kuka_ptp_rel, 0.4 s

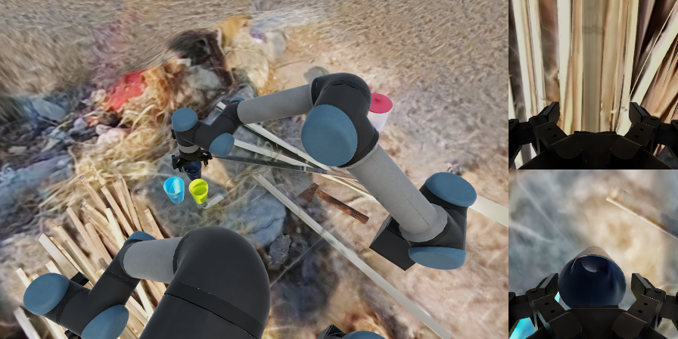R joints -167 -38 70 -130 -94 42, 755 35 185, 15 -5 -99, -50 -87 -4, 85. L joints -164 -52 99 -135 -90 16, 561 554 167, -2 0 -100, 1 -100 0, 85. Camera 157 405 1042, 38 -47 -80, -78 -63 0

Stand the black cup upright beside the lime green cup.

R: PTP_REL {A1 0.05, A2 -1.76, A3 0.10, A4 1.65, A5 -0.01, A6 0.05}
R: GRIP(85.0)
